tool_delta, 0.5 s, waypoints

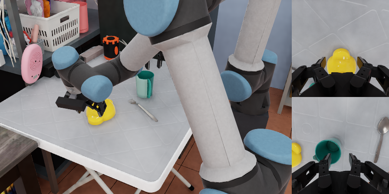R 36 567 1130, -6 100 -3, 90 7 42, 44. L -199 636 883, 11 93 36, -96 1 27, 77. Camera 704, 0 54 84, 100 -1 0

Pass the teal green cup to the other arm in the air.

R500500542500501504499 L462481490484481522508
